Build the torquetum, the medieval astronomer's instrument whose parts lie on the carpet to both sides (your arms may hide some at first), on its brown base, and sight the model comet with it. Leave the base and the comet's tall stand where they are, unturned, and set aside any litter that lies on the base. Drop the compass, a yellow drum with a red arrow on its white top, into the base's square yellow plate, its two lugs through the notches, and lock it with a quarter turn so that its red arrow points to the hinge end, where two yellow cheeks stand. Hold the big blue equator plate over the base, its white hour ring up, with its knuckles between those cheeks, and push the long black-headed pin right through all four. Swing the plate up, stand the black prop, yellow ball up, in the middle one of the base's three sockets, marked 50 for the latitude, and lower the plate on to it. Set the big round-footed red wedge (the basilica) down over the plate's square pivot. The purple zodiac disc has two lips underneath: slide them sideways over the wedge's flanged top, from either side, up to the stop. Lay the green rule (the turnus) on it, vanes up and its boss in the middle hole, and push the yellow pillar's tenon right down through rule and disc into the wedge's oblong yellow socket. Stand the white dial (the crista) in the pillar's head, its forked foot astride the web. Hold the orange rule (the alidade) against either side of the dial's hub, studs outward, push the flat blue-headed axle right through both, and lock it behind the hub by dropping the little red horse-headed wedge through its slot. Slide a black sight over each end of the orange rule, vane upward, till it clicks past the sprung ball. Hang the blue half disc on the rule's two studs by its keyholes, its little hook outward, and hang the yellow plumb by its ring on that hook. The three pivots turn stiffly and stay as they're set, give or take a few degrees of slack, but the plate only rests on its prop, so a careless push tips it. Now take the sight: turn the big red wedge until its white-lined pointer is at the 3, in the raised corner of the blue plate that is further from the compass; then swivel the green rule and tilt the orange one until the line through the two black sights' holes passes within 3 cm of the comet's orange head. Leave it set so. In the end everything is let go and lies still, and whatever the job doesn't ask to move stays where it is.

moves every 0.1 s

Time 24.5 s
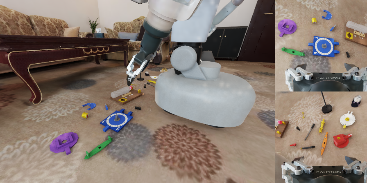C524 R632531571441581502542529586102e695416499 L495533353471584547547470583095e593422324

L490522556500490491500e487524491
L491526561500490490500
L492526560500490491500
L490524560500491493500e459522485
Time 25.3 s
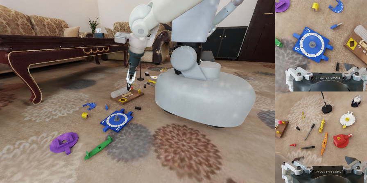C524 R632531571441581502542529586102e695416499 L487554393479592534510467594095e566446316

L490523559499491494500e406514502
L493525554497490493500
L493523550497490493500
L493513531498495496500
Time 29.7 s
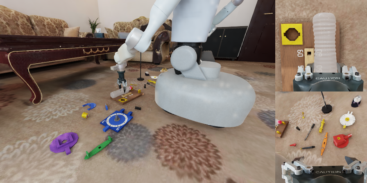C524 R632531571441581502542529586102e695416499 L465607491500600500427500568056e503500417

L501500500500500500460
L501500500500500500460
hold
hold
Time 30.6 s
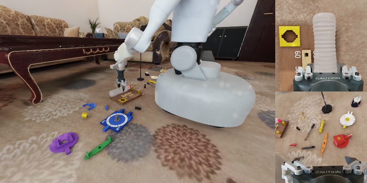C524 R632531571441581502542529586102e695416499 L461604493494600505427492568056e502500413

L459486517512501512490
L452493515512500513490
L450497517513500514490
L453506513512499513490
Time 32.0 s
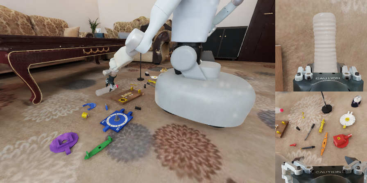C524 R632531571441581502542529586102e695416499 L429608504463586535437449558056e504502414

L500505500
L499505500
L499506501
L500505500
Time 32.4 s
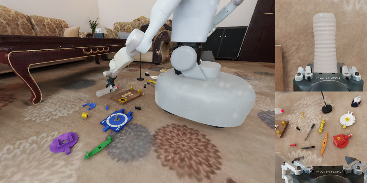C524 R632531571441581502542529586102e695416499 L429610504463586535437449558056e504502416

L499505499
L499505500e495496505
L500504501e495495504
L498505499
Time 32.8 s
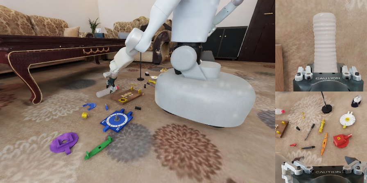C524 R632531571441581502542529586102e695416499 L429612505463586535437449558056e503500417

L498507498
L500500500
L500500500500500500490
hold
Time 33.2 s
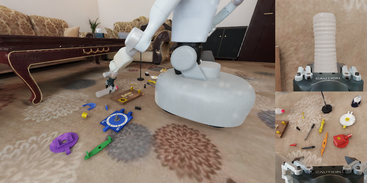C524 R632531571441581502542529586102e695416499 L427612505462586535437448558056e503500418

hold
hold
hold
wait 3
L501500500500500500524
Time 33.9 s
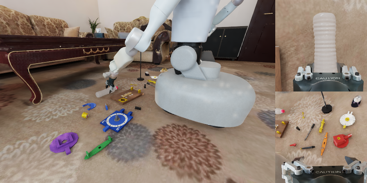C524 R632531571441581502542529586102e695416499 L428612505462586535437448558057e503500419

L501500500500500500524
L500501500500500500521
L499500499500500500507
hold
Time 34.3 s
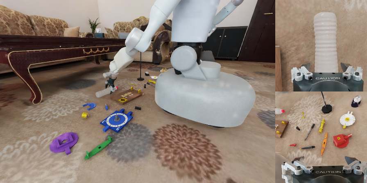C524 R632531571441581502542529586102e695416499 L428613505462586535437448558079e503500417

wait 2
L502487497
L505474495
L508460491500502502500
L511451489500503503500
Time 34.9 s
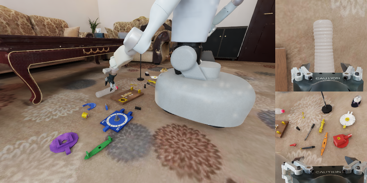C524 R632531571441581502542529586102e695416499 L430602500462586534438449559079e502501404

L509467470497509512500
L508486454493515519500
L514505439490515518475
L510504443491513518475e516496447
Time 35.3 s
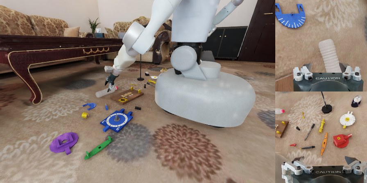C524 R632531571441581502542529586102e695416499 L431596479446578533464443574065e503499380

L507506443490512517482e517495454
L508510442490511515495
L504510440489510516500
L505512440488509516500
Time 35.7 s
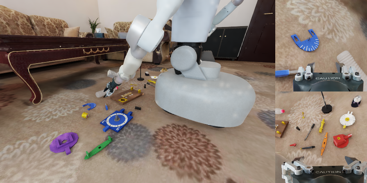C524 R632531571441581502542529586102e695416499 L431598458435569532488449585054e508496365

L506514440487509515500
L504514438486509515500e518496477
L501516436485508515500e521501481
L500517435485506515500
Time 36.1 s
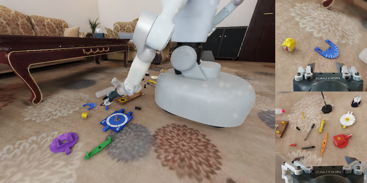C524 R632531571441581502542529586102e695416499 L432604431422556529512469594054e515494356

L496516436484506516500
L496519436482506517500
L492520447484505515500e522519510
L489521458485504512500e523524518
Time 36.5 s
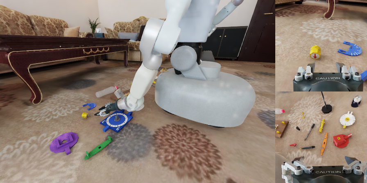C524 R632531571441581502542529586102e695416499 L430609412414544526525492596054e520497356

L490512472492500506500
L496505486497499501500
L498500498
hold
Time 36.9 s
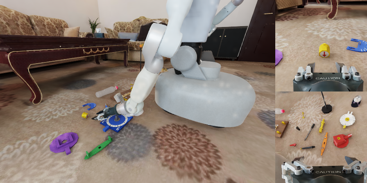C524 R632531571441581502542529586102e695416499 L428612405412541523526500597054e522501359

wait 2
L488500502
L479500505500501501500
L481498504
L486501501e505507509
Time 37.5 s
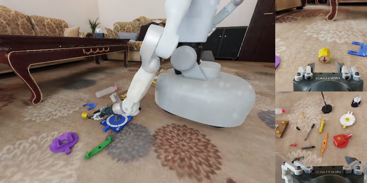C524 R632531571441581502542529586102e695416499 L421612407412540525527500596054e521502363

L487503502e506508510
L487503500500500500500
L489502501
L490500501
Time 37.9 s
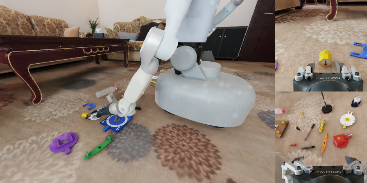C524 R632531571441581502542529586102e695416499 L417613407412540525528501596054e521504366

L493502502
L494503502e505507510
L493503502e506507510
L494504499
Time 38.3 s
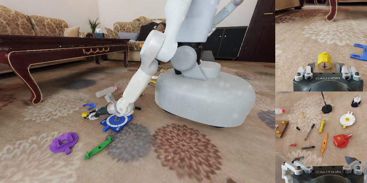C524 R632531571441581502542529586102e695416499 L414614409412540525528501596054e522506369

L496503499
L497500500501500500460
L500500501501500500460
L500500500500499500460
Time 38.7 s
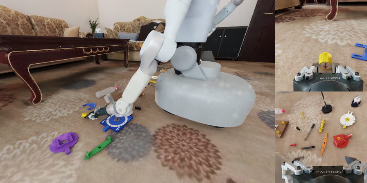C524 R632531571441581502542529586102e695416499 L413614408412540525527500596034e522506371

L501500501500500500467
L501500503500501500467
L501500501500500500467
hold
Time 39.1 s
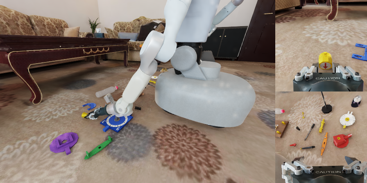C524 R632531571441581502542529586102e695415499 L413614408412540525527500596034e522506370

hold
hold
hold
R498495494508493498460 L507490500495503501490
R497491488515485497460 L514481501490505501490
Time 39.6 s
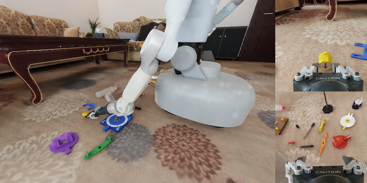C524 R632530570443582504536521591082e695415496 L415612407412541524529506595034e522503365

R488502480523476495460e503513463 L530476505477514502490
R481517476529469492465e504525461 L544475514466523503490
R464526475529466493477 L552478518463527503490e495465458
R458532476528465492488 L554481522462528504490e495470469
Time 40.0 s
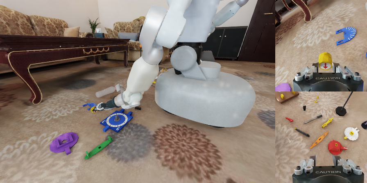C524 R627537563450586514497483598041e696420486 L429604409417549527552547572034e520492349

R453535477525467491500e502527505 L551483523463529505490
R451536480523469491500e502531517 L549485525464530505490
R447535485521471491500 L542486526465531506490
R449536486518472490500 L539487530466532507490
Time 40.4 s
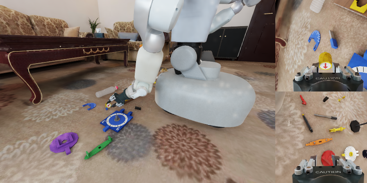C524 R607555557457587524444453568038e696433497 L451598419427560532563577498034e513481342

R448535490517473490500 L534489531466533508490
R449535492516474489500 L532490533467534507490
R449535494515475489500 L525491535469535508490e519506492
R450536497514476489500 L520493535470535509490e520511494
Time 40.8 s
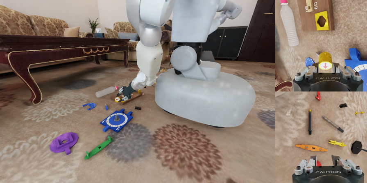C524 R586569556462587531417453530038e687449524 L464596432437568537539569439034e509478343

R451536500513477488500 L518497534465539512490e502508505
R451535503513477488500 L514496540462545514490e483504517
R449533506513478488500e457561515 L507496547463549516490e474504525
R449534507512479488500e456562504 L501498549465550517490e470504531
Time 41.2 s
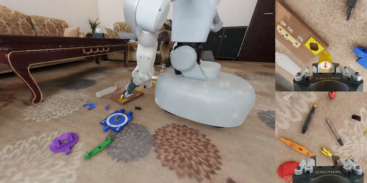C524 R566583557468588536405469490038e669471539 L471597447448577538482534408034e505480348

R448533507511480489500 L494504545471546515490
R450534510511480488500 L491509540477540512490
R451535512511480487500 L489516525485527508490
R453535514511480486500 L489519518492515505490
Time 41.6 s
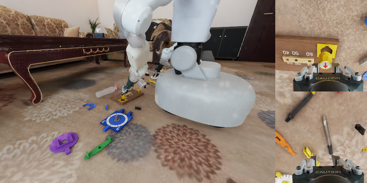C524 R546596562472587541410491458038e649491540 L470602461457581540435503424034e496482361

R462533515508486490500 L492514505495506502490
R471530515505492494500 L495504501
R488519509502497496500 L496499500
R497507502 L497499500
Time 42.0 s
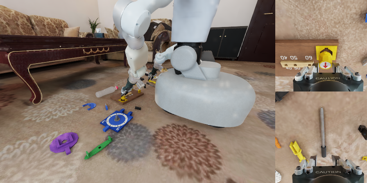C524 R536605566474586543415500448038e636498539 L469604462457581539432500426034e495484363

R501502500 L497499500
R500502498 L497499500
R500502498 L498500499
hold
